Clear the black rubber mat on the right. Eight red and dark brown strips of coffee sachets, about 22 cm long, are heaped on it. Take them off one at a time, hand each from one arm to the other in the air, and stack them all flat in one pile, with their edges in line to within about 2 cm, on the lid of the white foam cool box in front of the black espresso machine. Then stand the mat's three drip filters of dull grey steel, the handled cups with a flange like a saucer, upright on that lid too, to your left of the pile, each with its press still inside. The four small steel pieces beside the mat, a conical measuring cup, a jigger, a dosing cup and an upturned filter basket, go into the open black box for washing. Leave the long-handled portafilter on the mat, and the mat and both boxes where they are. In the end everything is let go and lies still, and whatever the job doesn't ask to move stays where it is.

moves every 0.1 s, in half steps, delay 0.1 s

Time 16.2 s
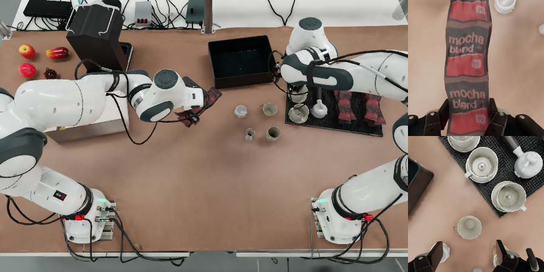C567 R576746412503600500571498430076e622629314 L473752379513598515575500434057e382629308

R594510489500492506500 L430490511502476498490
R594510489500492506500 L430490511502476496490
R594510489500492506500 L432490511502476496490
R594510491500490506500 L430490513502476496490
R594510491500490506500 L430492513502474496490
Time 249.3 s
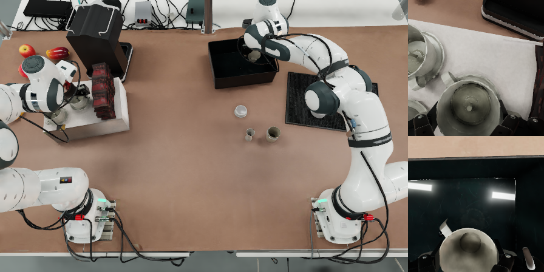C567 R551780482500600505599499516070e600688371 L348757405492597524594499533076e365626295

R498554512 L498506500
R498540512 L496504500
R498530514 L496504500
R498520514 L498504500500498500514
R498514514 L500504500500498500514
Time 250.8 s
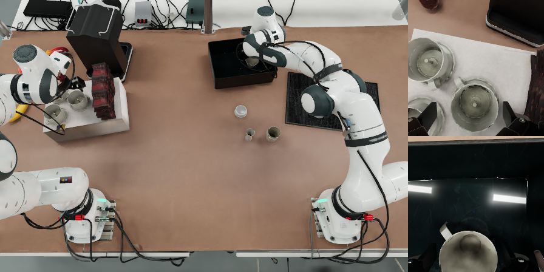C567 R550791484499600508599500516090e600694373 L345745405490597523594501535090e366627287

R500432494 L525400430496518494500
R502412488 L527404428496520492500
R504398482 L529406426496520490500
R504390478494498498500 L531408426496520488500
R502392472494498498500 L535408428494520488500
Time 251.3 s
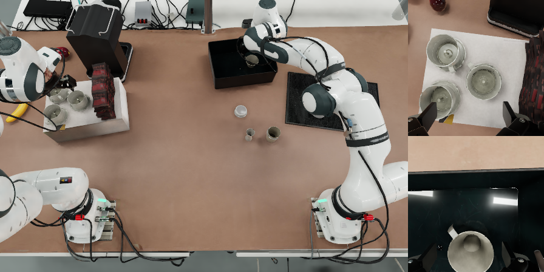C567 R550780487498600510599500515090e600691372 L345730395490597520595504529090e368631269

R502396468494498498500 L537408431496522488500
R497420444 L539412435496522488500
R491442420496500498500 L539418439496522486500
R487472394 L537440455498518486500
R488492376498500500500 L534462470498516486500
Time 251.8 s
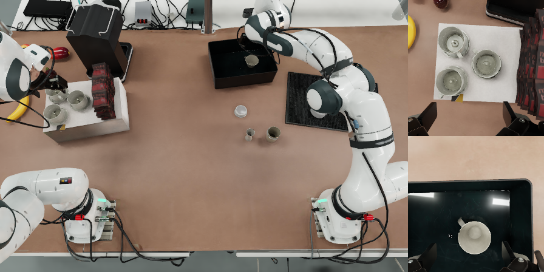C567 R548765485498599511599500515090e600682369 L345716385491598518597505523090e369636256

R492502366498500500500 L534478480500512486500
R500504360500502498500 L534488486498512486500
R504504358 L534490486498512486500
R506502360500502498500 L534490486498512488500
R506502362502502498500 L528488488500510490500
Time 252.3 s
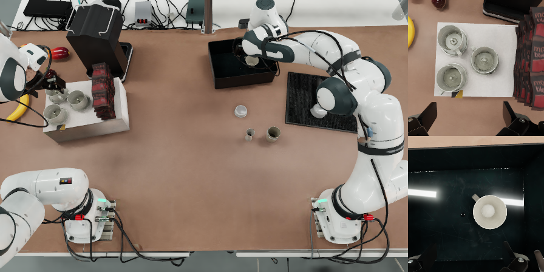C567 R543767469498599513599501514090e600665360 L347714383493598518598503521090e369638253

R508502364 L518488492500506494500
R508502366502502498500 L510490494
R510500366504502498500 L502496496
R510500368
R512500368504502500500
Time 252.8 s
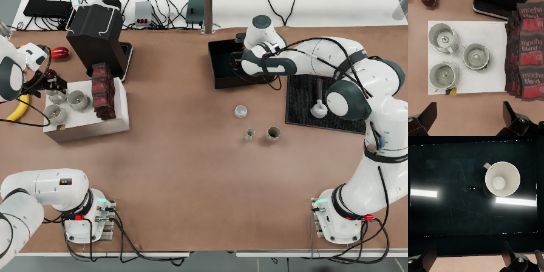C567 R538769452498599515599500514090e600654351 L350712382498598518599499517090e367639251

R512500370 L498504502
R514500372504502498500 L498504502
R514500374504504498500 L498504502
R514500376506504498500 L498504502
R521496402 L498504502
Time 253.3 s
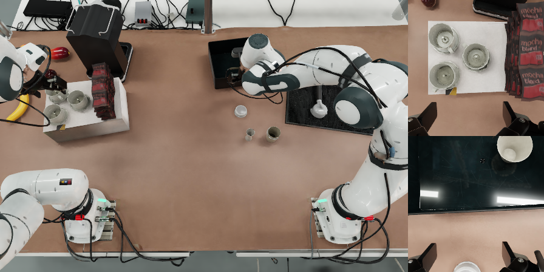C567 R534771434497598518599500513090e601647343 L350712382498598518599499517090e367639251

R525496410 L498504502
R527494422 L498504502
R527494426502502500500 L498504502
R525494432 L498504502
R527494436 L498504502
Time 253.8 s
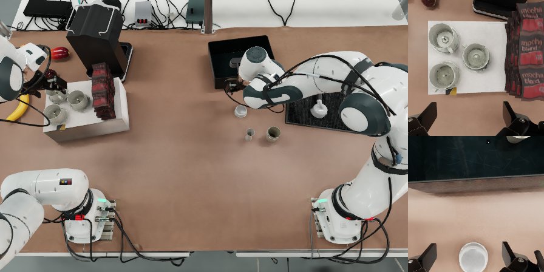C567 R532773423497598520599500512090e601644338 L350712382498598518599499517090e367639251

R527492442502502498500 L498504502
R529490448
R529490450
R527490452
R529492452502502500500
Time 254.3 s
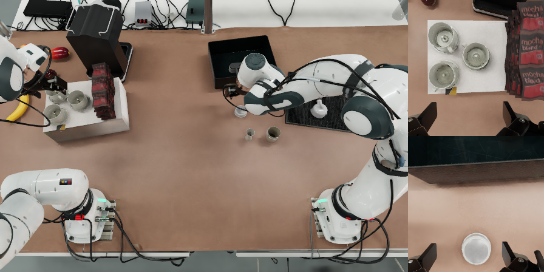C567 R531773418497598521599500512090e601642335 L350712382498598517599499517090e367639251

R529492454 L498498504
R531492460 L498498504
R532490464 L498498504
R532488468 L498498504
R532488470 L500498502
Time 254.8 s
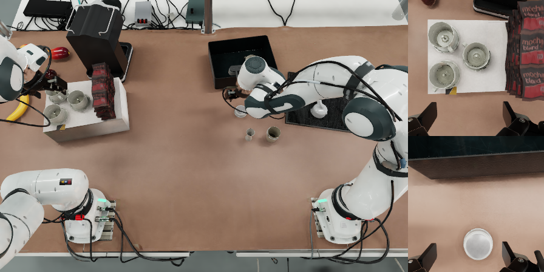C567 R531774416497598521599501512090e601641334 L350713382498598517599499517090e367639251

R530488472 L500498502
R530488472
R528490472
R524494474
R518500478
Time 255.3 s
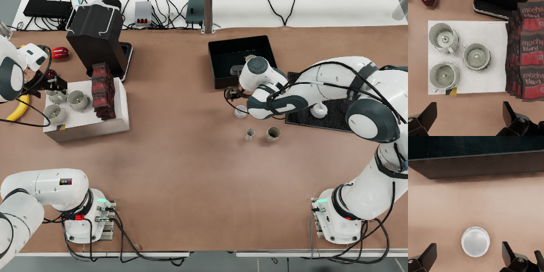C567 R533772414497597522599501511090e602640332 L350712382497598518599500517090e368639252

R512506486
R504508494
R498508502
R496506506
R494504508
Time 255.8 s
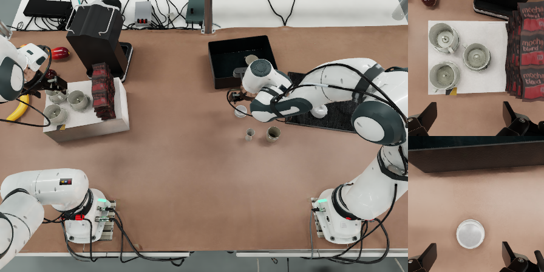C567 R535772411497598522599500511090e604638330 L350712382497598518598500517090e368639252

R494504506
R494504506
R494504506
R494504506
R494504506
R494506506
R496506504
R498506502
R498504502
hold
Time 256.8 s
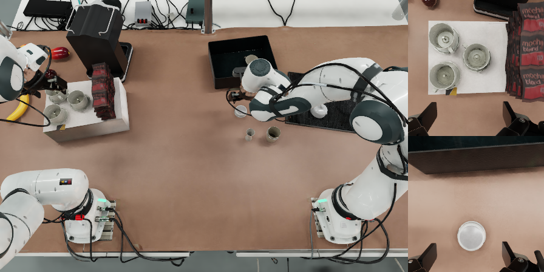C567 R535772412497598522599500511090e603639331 L350712382497598518598499517090e368639252

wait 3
R502498498
R502498498
R502498498
R502498498
R502498498
R502520498
R500540498
R498568498
R494590498
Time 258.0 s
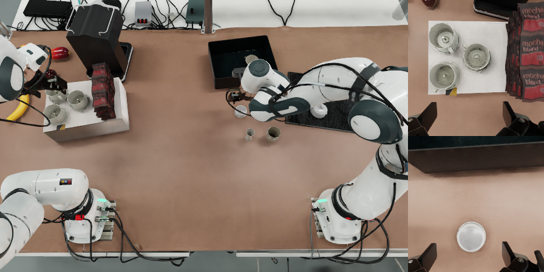C567 R535774412498598522599500512090e602640332 L350712382497598518598499517090e368639252

R494598500
R492598502
R494578504
R494560508
R496542508
